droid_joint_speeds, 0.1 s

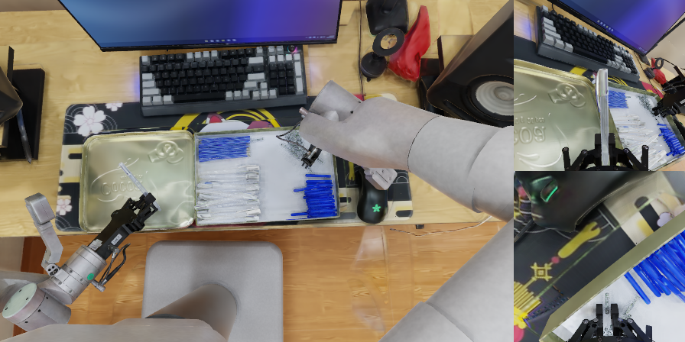R joints 97 48 -132 -94 -101 -50 -12, 380 -293 10, 0 0 -100, -77 64 0, 10. L joints -47 58 125 -127 -74 -53 34, 277 57 77, 77 -54 -33, -24 -73 65, 8. Camera 164 -166 768, 23 0 -97, -2 -100 -1

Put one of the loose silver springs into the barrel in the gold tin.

[0.01, 0.00, 0.00, 0.01, 0.00, -0.01, -0.02, 0.89, 0.00, 0.00, 0.00, 0.00, 0.00, 0.00, 0.00, 1.00]
